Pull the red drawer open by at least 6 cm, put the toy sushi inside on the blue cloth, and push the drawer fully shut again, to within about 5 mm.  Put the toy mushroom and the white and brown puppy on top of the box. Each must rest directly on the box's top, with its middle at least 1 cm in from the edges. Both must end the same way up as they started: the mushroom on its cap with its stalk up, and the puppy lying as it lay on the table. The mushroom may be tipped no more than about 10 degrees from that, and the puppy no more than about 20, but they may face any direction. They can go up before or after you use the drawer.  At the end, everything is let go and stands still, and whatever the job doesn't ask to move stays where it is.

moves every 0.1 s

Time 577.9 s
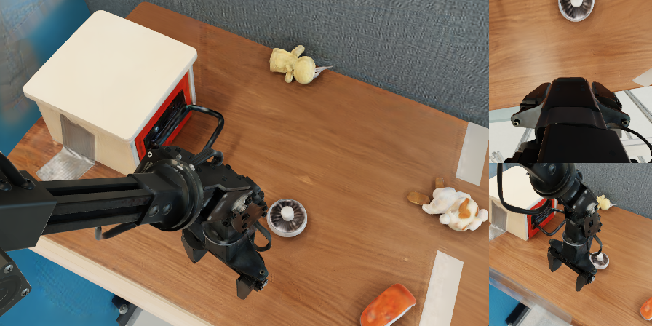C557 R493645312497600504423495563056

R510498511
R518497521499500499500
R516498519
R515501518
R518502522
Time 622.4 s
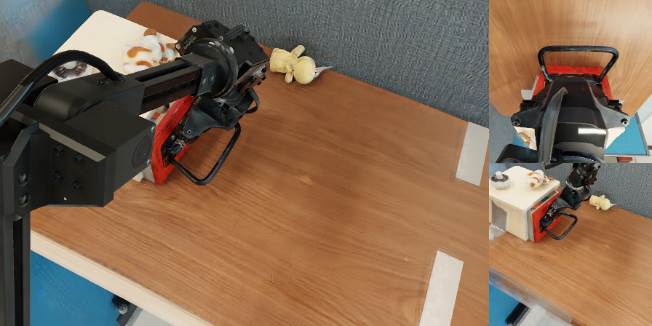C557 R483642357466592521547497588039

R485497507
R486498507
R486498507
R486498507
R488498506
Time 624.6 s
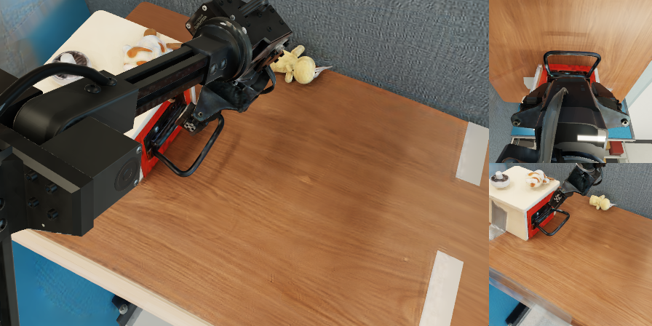C557 R487629353463591520544498590055

R517494494501503498500
R511499495
R510500495
R510500495
R510500495
R508500495
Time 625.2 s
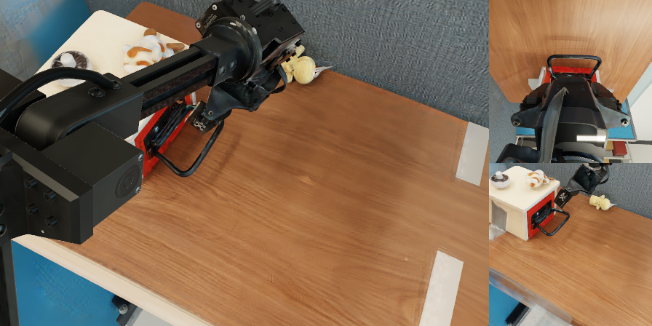C557 R490629353464591522545497589055

R505500497
R503500498
hold
hold
hold
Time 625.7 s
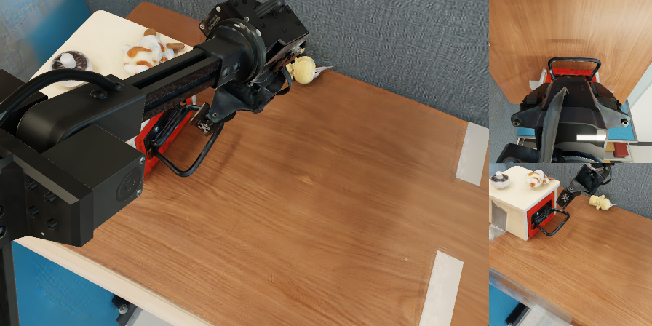C557 R491629352465591522545496589055

hold
hold
hold
hold
hold
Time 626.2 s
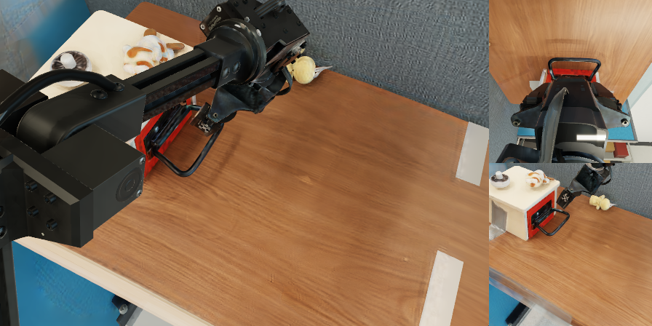C557 R491628352465591522546496589055

hold
hold
hold
hold
hold
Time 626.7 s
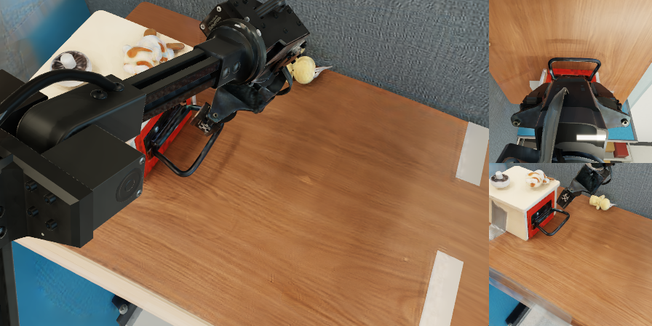C557 R491628352465591522546496589055

done
